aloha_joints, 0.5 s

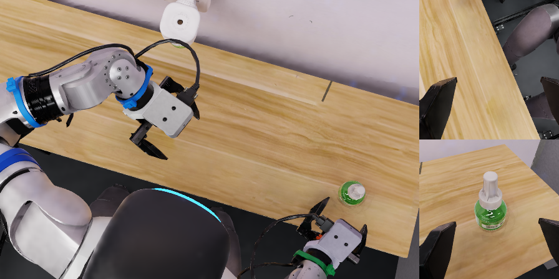R joints 21 -6 -5 0 11 0 -1, 233 -230 70, 89 -15 -43, -17 -99 0, 78. L joints -40 64 -33 -25 -24 31 -70, 203 87 221, -11 -64 -76, -99 17 1, 79. Camera 81 -33 1091, 16 8 -98, 47 -88 0
[-0.692, 1.125, -0.578, -0.429, -0.423, 0.537, -1.223, 0.99, 0.360, -0.112, -0.083, 0.008, 0.195, 0.000, -0.020, 0.98]

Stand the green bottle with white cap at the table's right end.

done
